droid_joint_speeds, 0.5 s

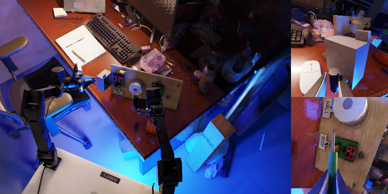R joints 31 101 90 -35 9 -85, 441 -80 174, 65 22 -73, 68 27 69, 15. L joints 19 108 58 27 69 7, 458 288 126, 62 -77 -18, -72 -64 27, 20. Camera -153 -269 1244, 47 19 -86, 37 -93 0

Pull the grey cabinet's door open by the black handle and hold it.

[-0.12, 0.09, 0.17, -0.20, -0.04, -0.76, 1.00, 0.00, 0.00, 0.00, 0.00, 0.00, 0.00, 0.78]
